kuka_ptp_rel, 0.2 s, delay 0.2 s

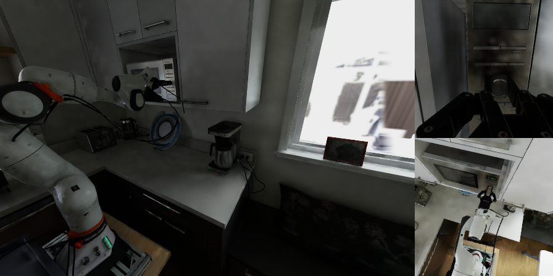R joints -11 -22 13 -128 10 197 -4, 620 15 649, 100 -3 -1, 3 100 3, 28. Camera -152 -676 648, 82 44 -36, 46 -89 -2

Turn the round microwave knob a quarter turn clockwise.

PTP_REL {A1 0.26, A2 -0.18, A3 -0.19, A4 -0.35, A5 -0.24, A6 0.55, A7 -0.24}
GRIP(68.1)
